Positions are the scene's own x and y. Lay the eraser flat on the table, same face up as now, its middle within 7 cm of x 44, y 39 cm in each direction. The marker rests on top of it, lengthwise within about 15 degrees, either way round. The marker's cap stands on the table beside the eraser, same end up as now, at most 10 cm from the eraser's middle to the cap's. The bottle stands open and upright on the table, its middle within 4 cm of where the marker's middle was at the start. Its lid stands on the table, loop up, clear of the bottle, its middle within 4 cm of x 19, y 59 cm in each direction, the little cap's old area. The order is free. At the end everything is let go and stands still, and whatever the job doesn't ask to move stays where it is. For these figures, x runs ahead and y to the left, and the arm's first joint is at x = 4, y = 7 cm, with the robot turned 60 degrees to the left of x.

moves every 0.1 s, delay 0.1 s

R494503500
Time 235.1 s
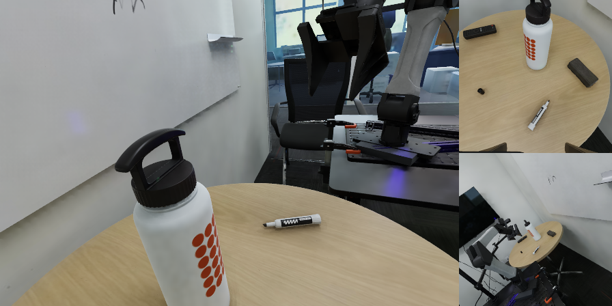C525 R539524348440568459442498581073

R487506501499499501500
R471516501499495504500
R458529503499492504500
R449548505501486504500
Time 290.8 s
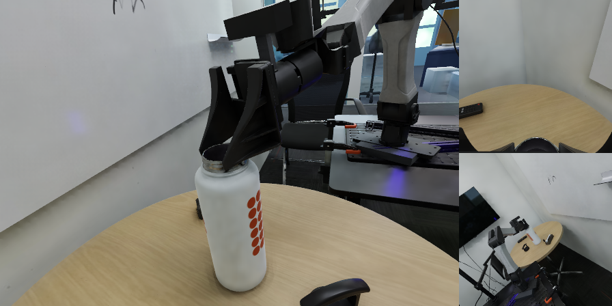C525 R490532316419522445444499583054

R543469532496499505490
R543471531496499506490
R543473530496499506490
R542477529497499506490
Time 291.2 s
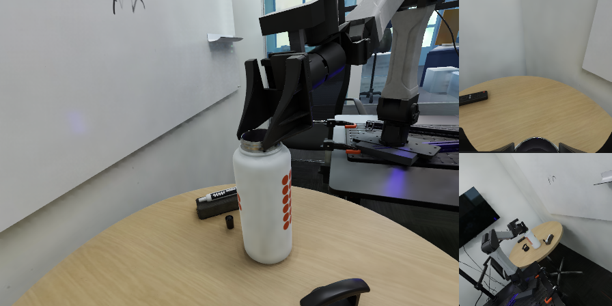C525 R505532329420524446444499583054

R541481528497499505490
R531482521497499505490
R523484515497499504490
R514491508498499504490
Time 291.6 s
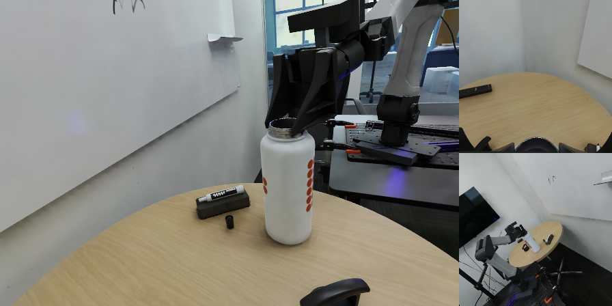C525 R515532336419523445444500583054

R509497504498499504490
R506502502498499503490
R505506502
R505505502
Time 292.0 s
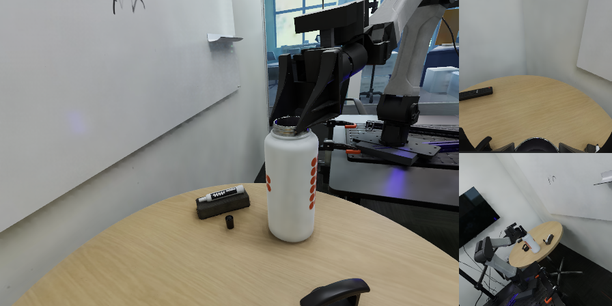C525 R516531337419518445444500583054

R505506502
R505506502
R505505502
R505506502
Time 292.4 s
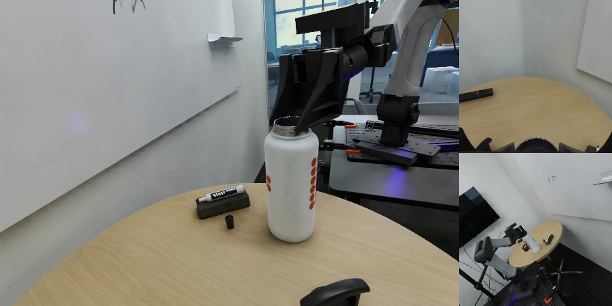C525 R516531337419517444443500582054

R505505502
R505505502
R504505502
R503505501
R502505501
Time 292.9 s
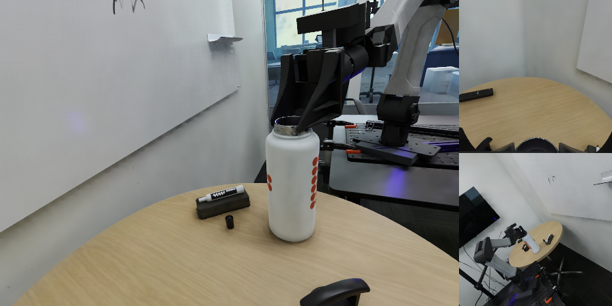C525 R517531337419517444443500582054

R502505501
R501505500
R501505500
R501504500
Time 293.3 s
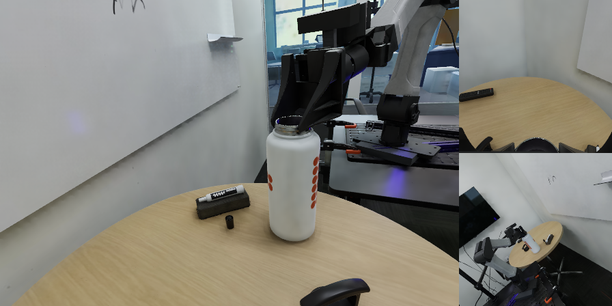C525 R517531337419517444443499582054

R501504500
R500504500
R500504500
R500504500
R500504500
R500504500
R500504500
R500503500
R500503500
R500503500
R500503500
R500503500
R500503500
R500503500
R501498500500500501522
R501493501499500502522
R501490501499500503516
R499482500497501504500
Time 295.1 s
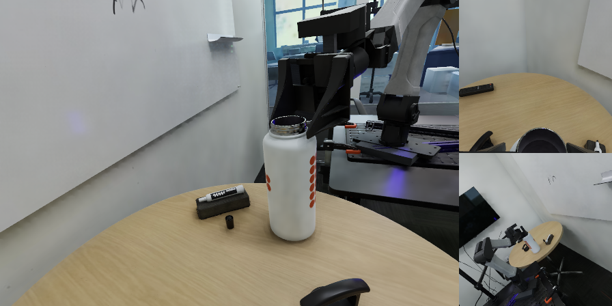C525 R518533337420519444443499582076

R500476501496501506500
R501469502495501507500
R503456503493501510500
R504443504491501513500
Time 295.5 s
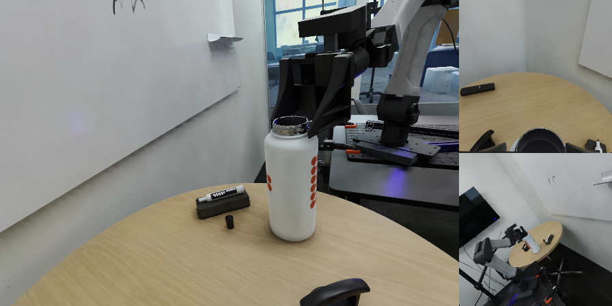C525 R519533338420520444442499582074

R503441504491501513500
R501440502491501513500
R501447503497501505500
R502450504501502498500
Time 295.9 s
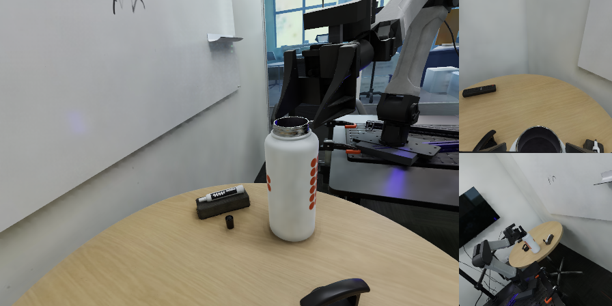C525 R523533340421526444442499582074

R505440507504502495500
R509433510505502494500
R512430512504501496500
R512430513503501499500
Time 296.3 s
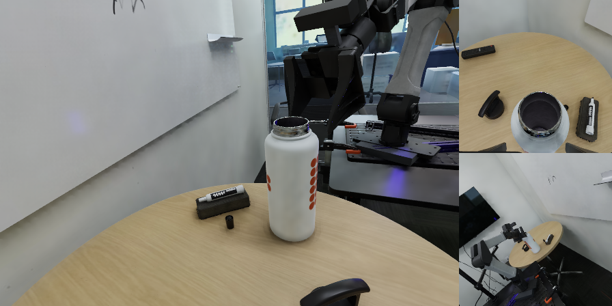C525 R532534346434559453442501581074

R506436509500501504500
R500442505497501508500
R493448500495501512500
R489451498494501514500
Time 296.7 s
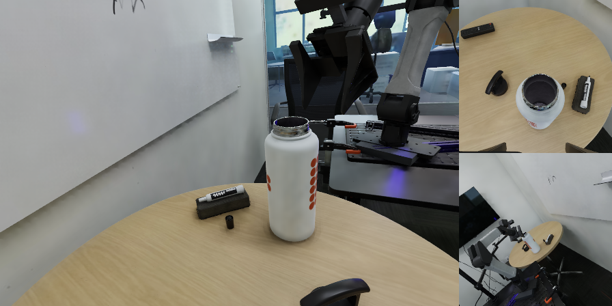C525 R537530350441569457442501582074

R487452496493501515500
R487452496493501515500
R487452496493501514500
R487452496493501514500
R489458496493501513500
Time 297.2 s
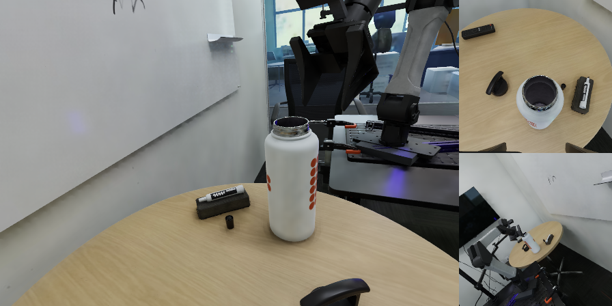C525 R536526349439566456442501581074

R493470499495501510500
R496485501498501505500
R497495501
R498500500
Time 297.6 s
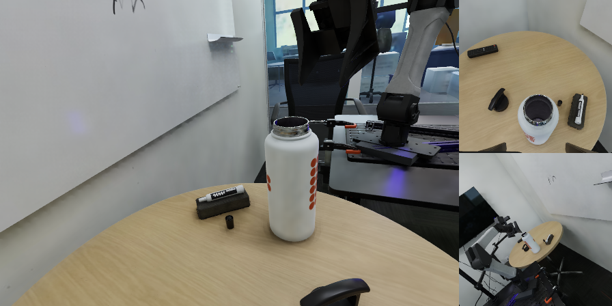C525 R535518349433558453442499582074

hold
hold
hold
hold
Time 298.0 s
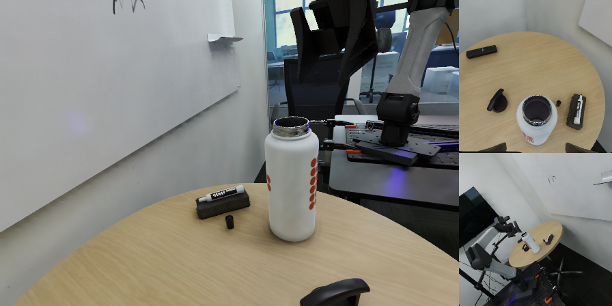C525 R534518349433558454443499582074

hold
hold
hold
hold
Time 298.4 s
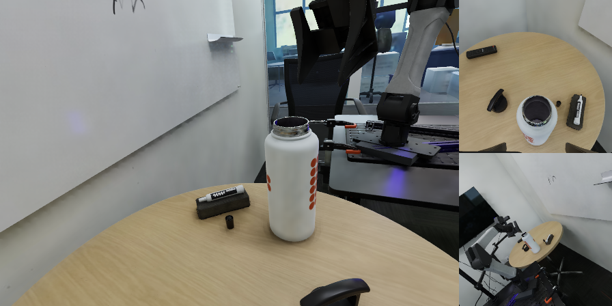C525 R534518349433558454443499582074

hold
hold
hold
hold
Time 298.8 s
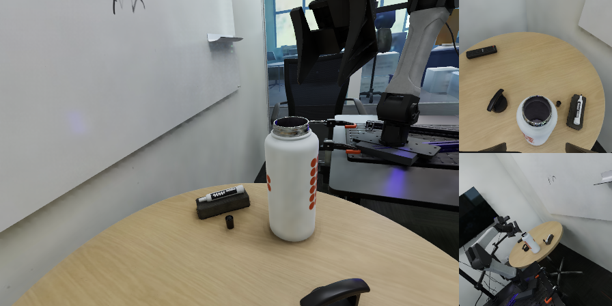C525 R534518349433558454443499582074

hold
hold
hold
hold
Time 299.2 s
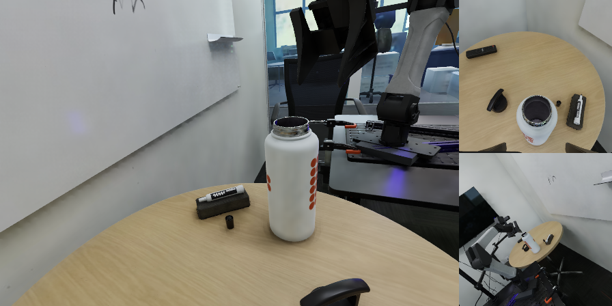C525 R534518349433558454443499582074

done
